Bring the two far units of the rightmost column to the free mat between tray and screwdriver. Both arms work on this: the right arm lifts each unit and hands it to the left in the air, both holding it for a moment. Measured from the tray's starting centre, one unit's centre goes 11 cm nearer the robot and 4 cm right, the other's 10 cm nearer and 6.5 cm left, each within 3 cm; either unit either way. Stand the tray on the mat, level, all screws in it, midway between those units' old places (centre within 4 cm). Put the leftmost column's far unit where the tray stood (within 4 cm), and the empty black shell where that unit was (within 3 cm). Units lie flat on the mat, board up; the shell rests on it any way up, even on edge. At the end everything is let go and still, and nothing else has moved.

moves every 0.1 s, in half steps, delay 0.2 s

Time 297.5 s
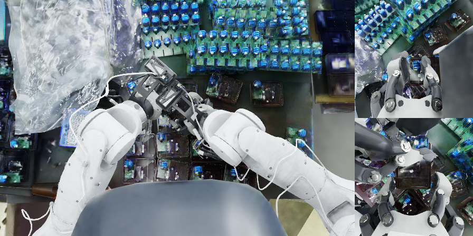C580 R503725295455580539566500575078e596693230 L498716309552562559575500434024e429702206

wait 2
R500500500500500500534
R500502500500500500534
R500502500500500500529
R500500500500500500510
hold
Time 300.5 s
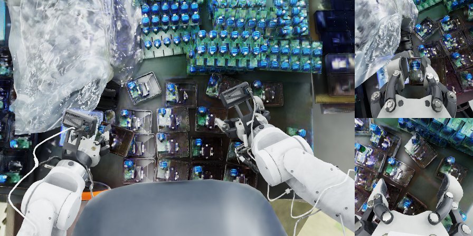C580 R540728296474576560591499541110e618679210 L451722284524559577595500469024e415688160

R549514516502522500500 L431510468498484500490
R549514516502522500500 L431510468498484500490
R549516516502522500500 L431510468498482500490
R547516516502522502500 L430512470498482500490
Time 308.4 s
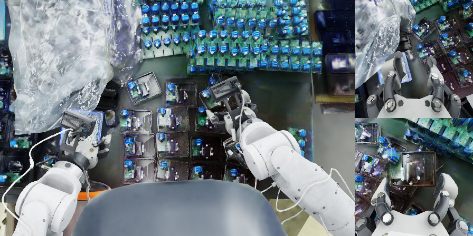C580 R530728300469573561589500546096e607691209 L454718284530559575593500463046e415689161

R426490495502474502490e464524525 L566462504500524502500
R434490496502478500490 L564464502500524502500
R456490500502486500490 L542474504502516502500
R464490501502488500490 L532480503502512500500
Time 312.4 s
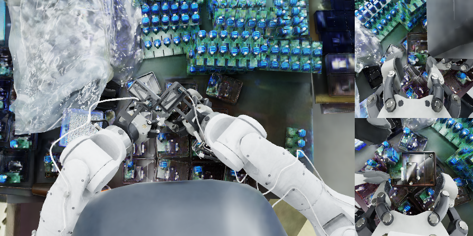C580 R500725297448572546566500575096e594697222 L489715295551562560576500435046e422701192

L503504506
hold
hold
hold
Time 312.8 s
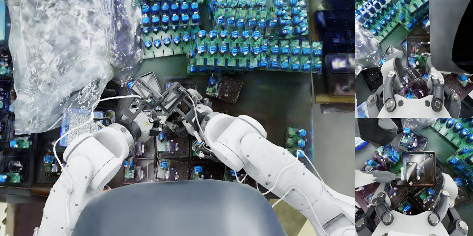C580 R500725297448572546566500575096e594697222 L490717296551562560576500435046e422701192

hold
L500500500500500500460
L500500500500500500460
L500500500500500500467
L502500498500500500475
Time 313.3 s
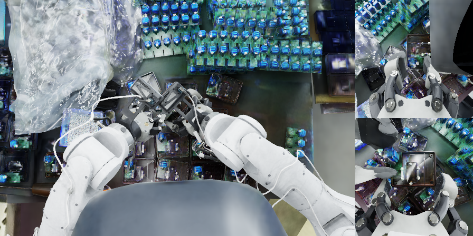C580 R500725297448572546566500575096e594697222 L490716296551562560576500435031e423701193

L502500498500500500475
L502500498500500500475
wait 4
R500500500500500500515
R500500500500500500515
R500500500500500500513
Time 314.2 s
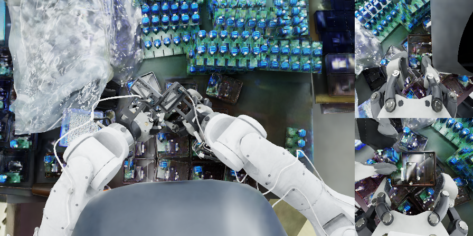C580 R500725297448572546566500575096e594697222 L490716297551562560576500435027e423701193

L498502502
L496502502
L496502502
hold
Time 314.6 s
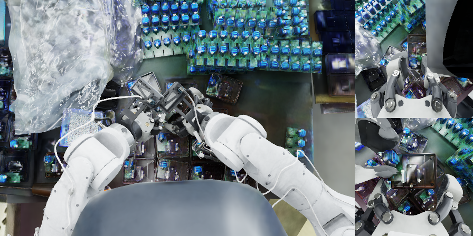C580 R500725297448572546566500575109e595697222 L491716296551561560576500435027e423701192

R513498489
R528496476
R539494467 L482502496500496500490
R544498462 L467502491500490500490
R535498465500498500500 L451504484502486498490
R529500468498494500500 L441504481502484498490
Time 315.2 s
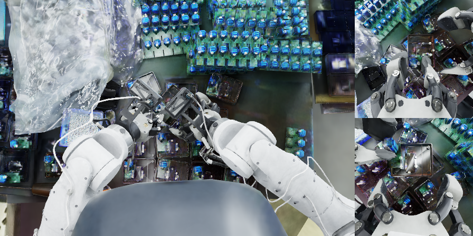C580 R505723292448572546566499576109e600695218 L489717296550562561577500436027e422701190

R514502475498490500500 L436508476500482500490
R506502480500490498500 L438506478502482500490
R493504483500488498500 L438506478502484500490
R483506486498486500500 L438506478502484500490
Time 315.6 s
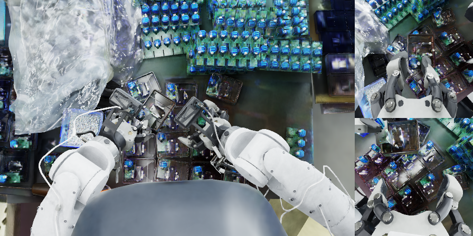C580 R510723287445572543562500578109e606691214 L478718292544561566584500445027e418698180

R469508491498488498500 L438506478502482500490
R458508494498488498500 L438508476500482500490
R440508493498486496500 L438506476500482500490
R434510494497486494500e438532537 L438506476502482500490
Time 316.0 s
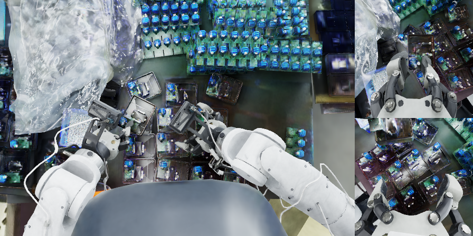C580 R505724285443572538555500584109e604692216 L465720287536560571590500455027e415694169

R428508494496484496500 L438506476502484500490
R428508494498484496500 L436506476500484500490
R430510494499484494500 L436504476500484500490
R428510492499484494500 L438502476500484500490
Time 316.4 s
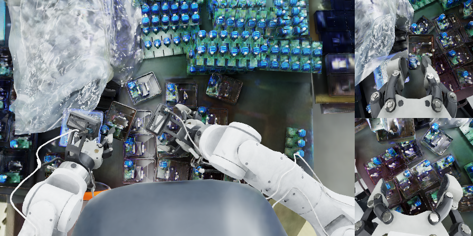C580 R492725284441575531546499589109e593697223 L453722283527560575594500466027e414688159

R430510492501484494500 L438502474500484500490
R431512490501486494500 L438502474500486500490
R433512490502486496500 L438502474500486500490
R431512488502486496500 L438500476500486500490e519474466
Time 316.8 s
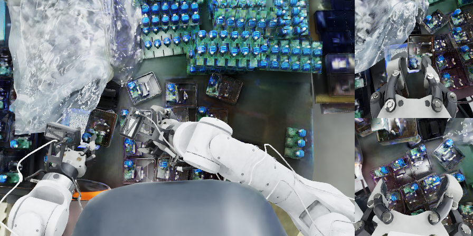C580 R478727282441577525536498593109e581700230 L441723278519560578597499476027e414682151

R431514488505488494500 L438500476500486500490e521476468
R431514488505488494500e447494531 L436500476500484500490
R431514486505488494500e449490530 L438500474500486502490
R433514488504488496500 L440498473500488502490
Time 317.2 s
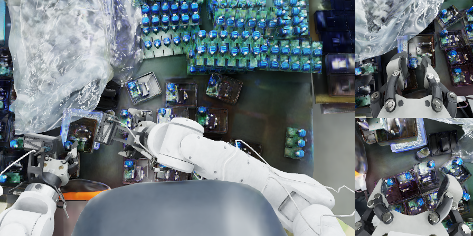C580 R464729280442578522528495596109e570700235 L429723273512560579599499485027e417676145

R431514486506488497500 L438498472500488500490
R433516488507488495500 L438498474500486500490
R433514486507488495500 L436500474498486502490
R439514489506490497500 L444498475498488502490
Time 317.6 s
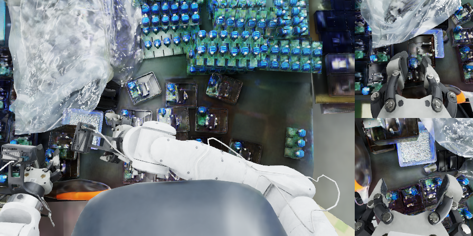C580 R451731278442579520520490597109e560699240 L417723268505560580600499494027e419671140

R459510490504494498500 L461498484500492502490
R469510491502496498500 L469498487500494500490
R470510493504496496500 L471498489500494500490
R470508493504494496500 L471498489500494500490
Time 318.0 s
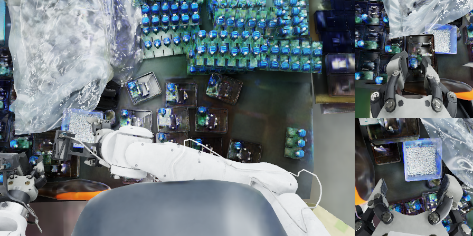C580 R440733276442579520515486598109e550697241 L408723264500561579600500500027e420668137

R474506494 L477498490
R484506497 L482498494500496500490
R488506497502498500500 L486500495
R488506499 L488498497
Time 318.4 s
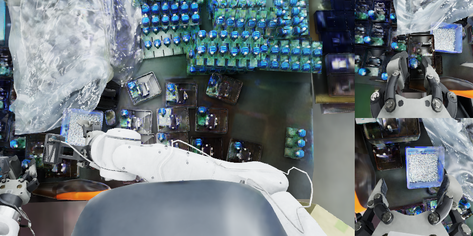C580 R435734275443580520512484598109e546696242 L403723262498562579600499503027e421667136

R488506497500496498500 L488498495502496500490
R488504497 L488498497
R488504497502498498500 L488498495
R488506495 L486498497500498502490
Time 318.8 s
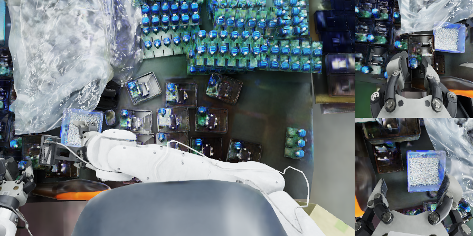C580 R432735274443579519510483598109e544695242 L401723261497562579600499505027e421666136

R494504497 L490498497
R498504500 L496498500
hold
hold
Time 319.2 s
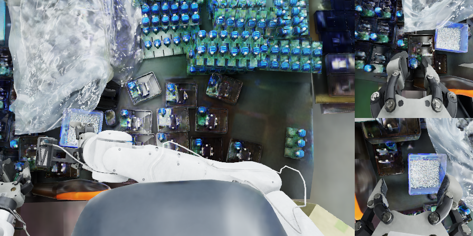C580 R430735274443580520509482598109e542694242 L400723260496562579600500506027e421666136

hold
R500518496500498500460
R501532494500498500460
R503542492500498498460
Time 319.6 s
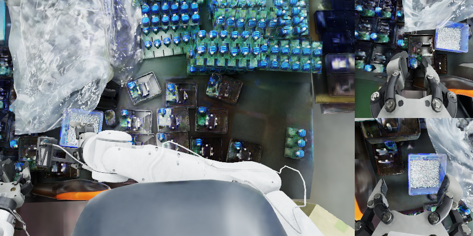C580 R430735274442579520509482598104e542695242 L400723260495562579600500506027e421666136

R505540494498498498460
R504532496498498498460
R504526498500500498470
R502518496500500500486
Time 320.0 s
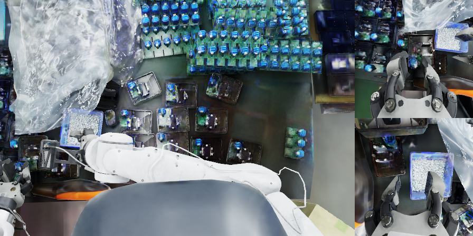C580 R430741273442579519508482598046e542695241 L400723260495562579600500506027e421666136

R502516496
R502516498
R502518498
R502518498
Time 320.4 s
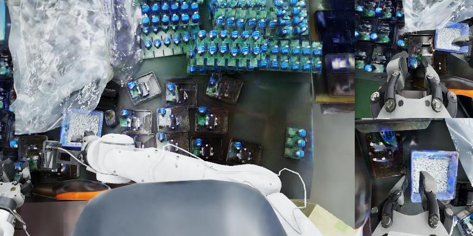C580 R430744273442579519508482598024e542696240 L400723260495562579600500506027e421666136

R502516498
R502512498
R502506498
R500504496
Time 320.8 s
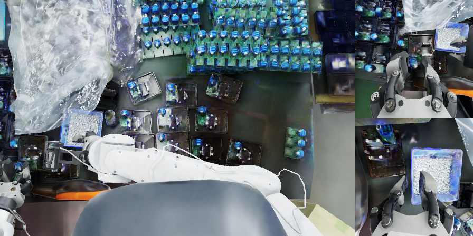C580 R430747273442579519508482598024e542696240 L400723260495562579600500506027e421666136

R500504496
R500504498
R500502498
hold
hold
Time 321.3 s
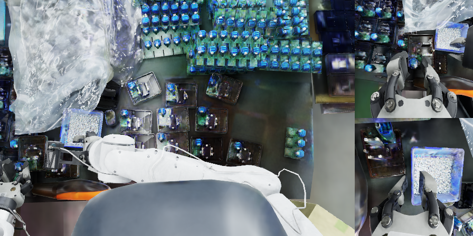C580 R430748273442579519508482598024e542696240 L400723260495562579600500506027e421666136

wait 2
R500500500500500498475
R500500500500500498475
R500500500500500500486
hold
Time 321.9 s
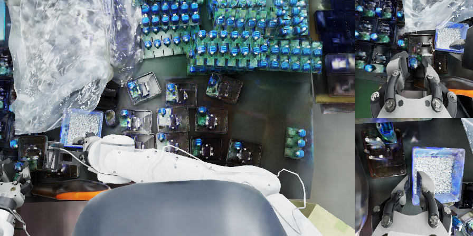C580 R430748273443580519508482598009e542696240 L400723260495562579600500506027e421666136

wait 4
R502480500
R502458500
R500434504
R499422506
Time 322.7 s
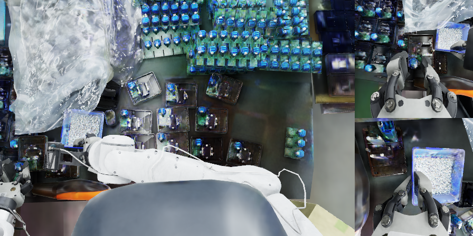C580 R431746272444580519508483598004e543696240 L400723260495562579600500506027e421666136

R517426508
R535434509
R553452511502504502497
R561464511
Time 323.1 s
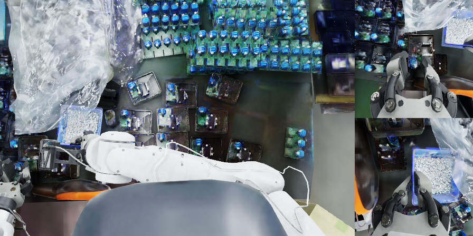C580 R434733273443580518508483598004e545695242 L400723260495562579600500506027e421666136

R568480508
R571488510500502500497
R572494508500504500497
R570494508
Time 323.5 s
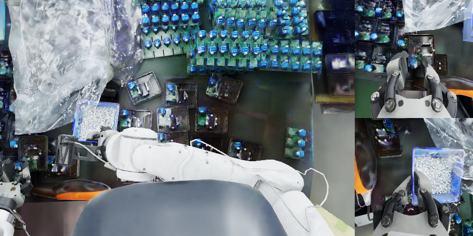C580 R447728274443580520509482598004e556697243 L400723260495562579600500506027e421666136

R572496508
R571496510500504502497
R571496510
R570496508e573486494
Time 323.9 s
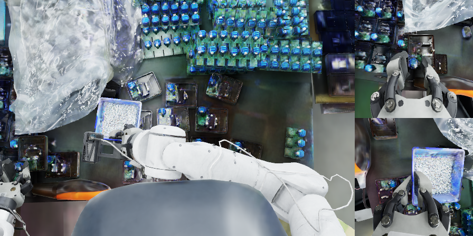C580 R461728276444580521511483598004e569697241 L400723260495562579600500506027e421666136

R571494510502504500497e573482494
R573494513
R571494510
R572496508500504502497
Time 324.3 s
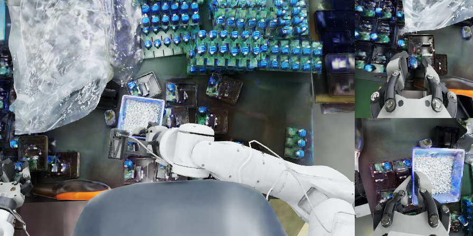C580 R476728278444580522513482598004e583695239 L400723260495562579600500506027e421666136

R571496510
R571496510
R573496511502504500497 L510500503
R573496511 L519502508
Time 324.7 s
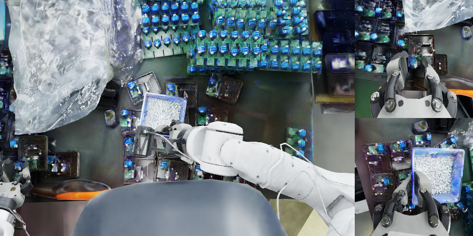C580 R490728279444580522515483597004e596691234 L400723260495562579600500506027e421666136

R572496508 L533502513502504498490
R573498511500504500497 L539502516
R573498511 L541502518
R571498510e548460462 L544502520502504498490
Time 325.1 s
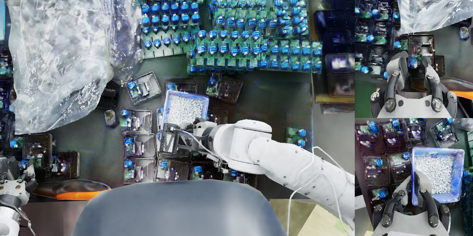C580 R505727281445580524516483597004e609683228 L403723262495561579600501505027e422667136

R573496511502504500497e546458462 L546502520502506498490
R573496511 L547504518502506498490
R574498509500504500497 L547504514502508498490
R574498509 L547506510500510498490
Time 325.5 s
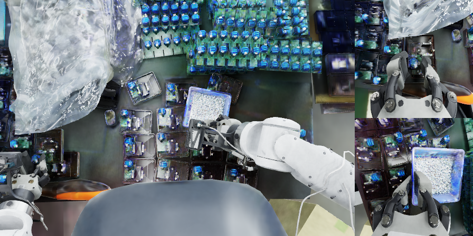C580 R520727282445580525518482597004e619674222 L411724265497560580600500503027e422670138

R575500511500504498497 L548506506500512500490
R577500511 L548508500500514500490
R575500511500504500497 L549510494500516498490
R577500511 L547514490498520498490
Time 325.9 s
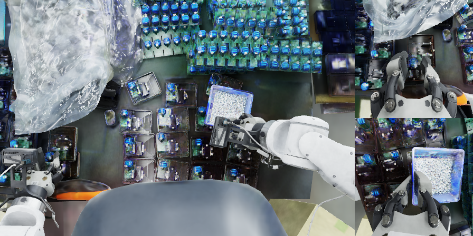C580 R534727284445580526520483596004e626661216 L419725267502560580600500497027e421671139

R578502509500504498497 L544516484498520500490
R577500511 L540518481498520500490
R573508511500504498497 L540520477498522500490
R567514510 L534518477498520500490
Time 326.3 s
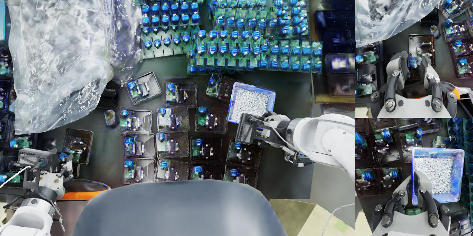C580 R549727285445580527522483596004e631647213 L428727265513560579599500484027e419669139

R546514504 L524512482496514500490
R528520502 L517510487498510500490
R518526504 L515508489498510500490
R516528501 L515510487498508500490
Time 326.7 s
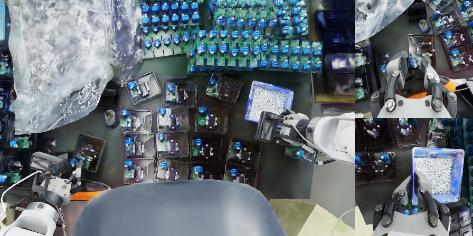C580 R560729287447580528523483596004e632640212 L433729262522561577596500473027e416667138

R512522503 L513508489498506500490
R508514503 L511506493
R502512502 L509504493498506500490
R500512502 L509504493498506500490
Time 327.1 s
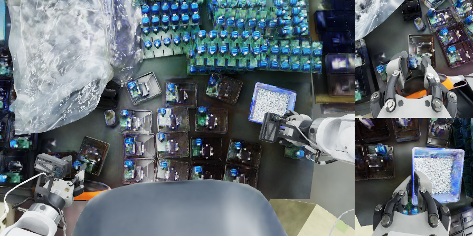C580 R563734287447580527523483596004e632642212 L435730261525561575595500469027e415666138

R498512502 L507506493
R498512502 L505506494500504500490
R498512502 L507506493
R500512502 L507506493498506500490
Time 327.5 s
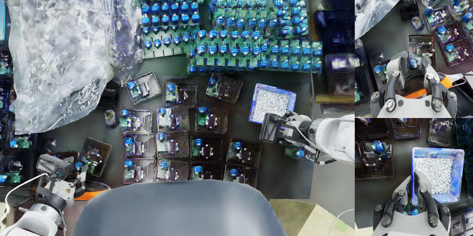C580 R563737287447580527523483596004e631644212 L436731260527561574594500466027e414666138

R498508502 L507504495
L504502496e504502498
hold
hold
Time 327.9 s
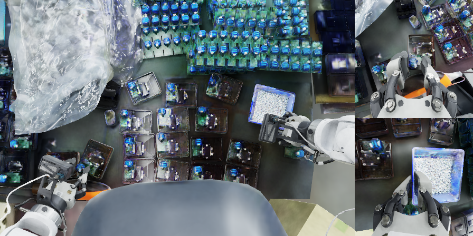C580 R564739287447580527523483596004e631645212 L437731259529562573593500464027e413665138

hold
hold
R500510502 L500514500
R500522502 L498526500
R500526498 L500532498
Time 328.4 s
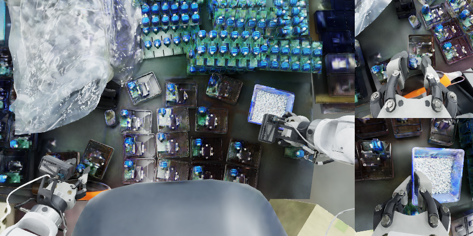C580 R563739287447580527523483596004e631646212 L437731259529562573593500464027e414666138

R498522498 L500528498
R500518500 L502524500
R500514500 L502520500
R500508498 L504510498
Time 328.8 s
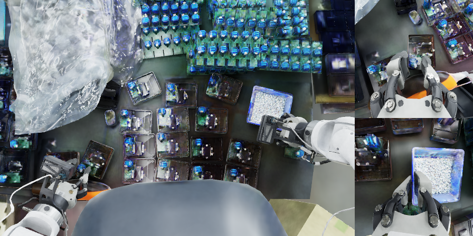C580 R563744287447580528523482596004e631649212 L437737259528562573593500464027e414668139

R498508498 L502510498
R498510500 L502512498
R498512500 L502514498
R500512498 L504514498
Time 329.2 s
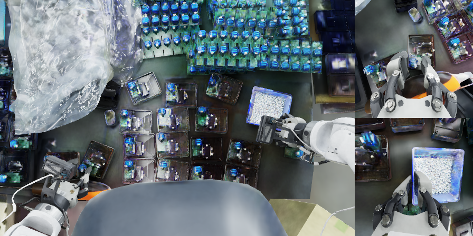C580 R563745287447580528523482596004e630651212 L437739259529562573593500463027e414669140

R500510498 L504512498
R500506498 L502506498
R500502498
hold
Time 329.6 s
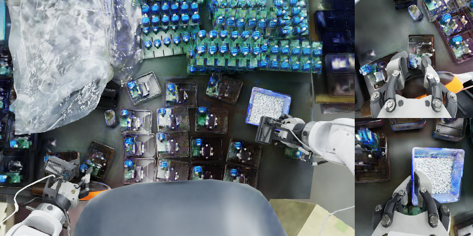C580 R563747287447580528523482596004e630653212 L437741259529562573593500463027e414669141

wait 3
R500502498500502500521 L502502500500500500521
R500502498500502500521 L502502500500500500521
R500500498500500500516 L502502500500500500518
L500500500
hold
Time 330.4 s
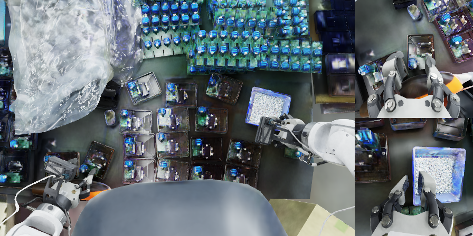C580 R563748287447580528524482595021e630652212 L437741259529562573593500463044e414669140

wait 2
R500470502 L492472503502496500500
R500442502 L485446507502492498500
R483430511500506500500 L467446513506482499500
R467436515498510500500 L452458518508476501500
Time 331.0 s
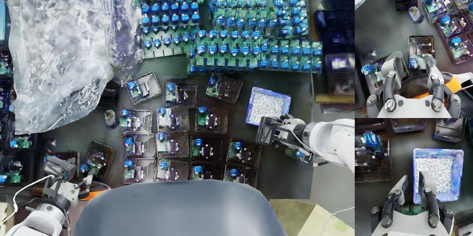C580 R563744287446580528524483596023e630650212 L436738259528561574594500465046e415669140

R465452513500508500500 L461474515506480501500
R458470518500512500500 L456474516506478499500
R446484519496516500500 L446470519506470499500
R428488522498518504500 L440468523508468499500
